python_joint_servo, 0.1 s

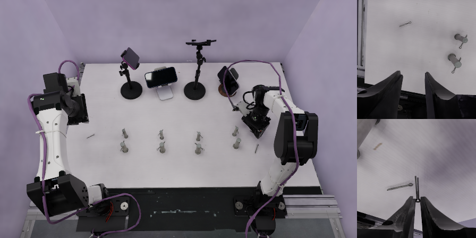R joints -1 105 74 -61 1 -45, 292 -338 52, -4 -1 -100, 68 -73 -2, 6. L joints 15 74 79 -66 2 3, 266 372 222, 49 10 -87, 21 -98 0, 30. Camera -183 13 960, 52 0 -85, 0 -100 0
right.servo_j([-0.018, 1.831, 1.284, -1.065, 0.014, -0.781])
right.gripper.move(0.006)
left.servo_j([0.259, 1.292, 1.379, -1.144, 0.033, 0.048])
left.gripper.move(0.030)

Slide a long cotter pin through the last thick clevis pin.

right.servo_j([0.027, 1.686, 1.191, -1.091, 0.000, -0.539])
right.gripper.move(0.000)
